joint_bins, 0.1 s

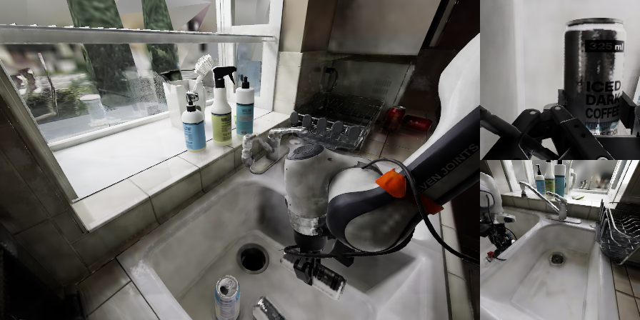R joints 3 12 17 -140 -2 138 17, 392 163 -112, -23 -2 -97, -7 100 0, 53. Camera 343 493 400, 58 -62 -52, -73 -69 0

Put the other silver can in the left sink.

130 137 125 130 124 135 130 154
